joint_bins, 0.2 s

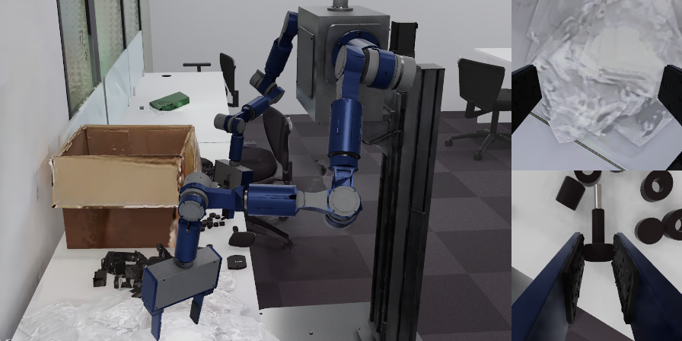R joints -77 54 38 -101 30 71 16, 346 -269 26, 14 10 -99, 56 -83 0, 19. L joints -102 -54 104 -87 -49 80 50, 508 509 127, 15 -22 -96, -85 -53 -1, 86. Torso joints 646. Base. Camera 459 1603 867, -10 -93 -34, -99 11 0

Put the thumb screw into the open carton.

129 125 128 121 130 133 131 37 128 128 128 128 128 128 128 255 128 128 128 128
